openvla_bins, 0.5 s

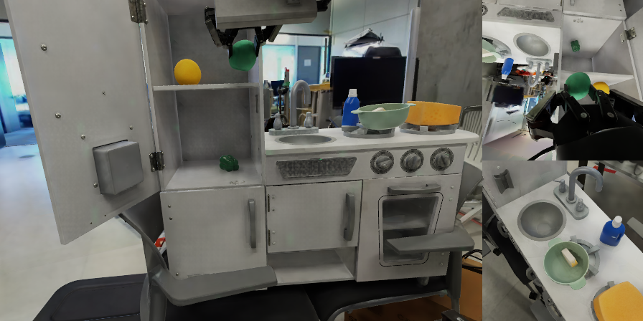R 4 -216 530, -4 36 93, -99 13 -10, 48. Camera 215, -5 -97 -24

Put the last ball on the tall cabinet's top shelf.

93 123 152 145 139 138 24
